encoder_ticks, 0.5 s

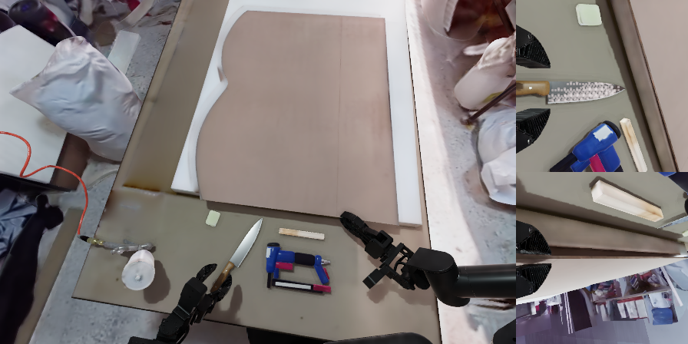R joints -54 -78 121 -128 16 26 -48, 350 -197 75, 86 48 -19, 27 -10 96, 10. L joints 59 47 35 -151 31 43 -28, 270 246 93, 47 -49 -73, -73 -69 -1, 48. Camera 229 94 948, 38 -5 -92, -23 -97 -5
1432,1164,3421,589,2233,2342,1504,10,2720,2584,2447,328,2398,2539,1734,48

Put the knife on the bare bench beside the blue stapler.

1453,1186,3433,604,2239,2356,1475,0,2720,2584,2447,328,2398,2539,1734,48
